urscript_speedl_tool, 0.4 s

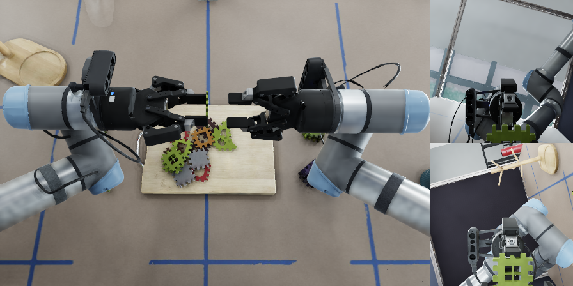R 33 508 247, -100 0 0, 0 97 -26, 62. L -17 509 249, 100 0 -1, -1 -26 -97, 47. Camera 815, 1 94 35, 100 -1 0

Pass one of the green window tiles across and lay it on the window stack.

speedl(in_tool([0.001, -0.001, 0.035, 0.00, 0.00, 0.00]), a=5) # right
rq_move(77) # right
speedl(in_tool([0.000, 0.000, 0.000, 0.00, 0.00, 0.00]), a=5) # left
rq_move(157) # left
